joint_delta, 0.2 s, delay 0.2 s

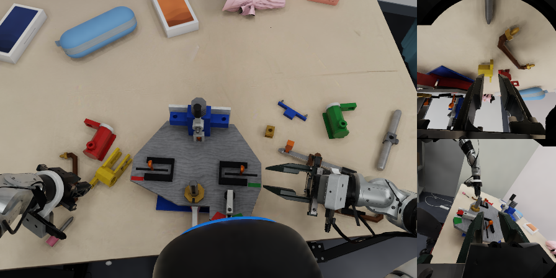R joints -58 -82 104 8 50 -75 19, 234 -106 152, 29 96 -2, 85 -25 46, 26. L joints -92 86 -113 3 100 -21 26, 301 241 57, 39 -31 -87, 62 78 0, 26. Camera 37 23 696, 46 -5 -89, -11 -99 0

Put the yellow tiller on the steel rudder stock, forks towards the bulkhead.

R500500500500500500500501 L502497497504500500499499
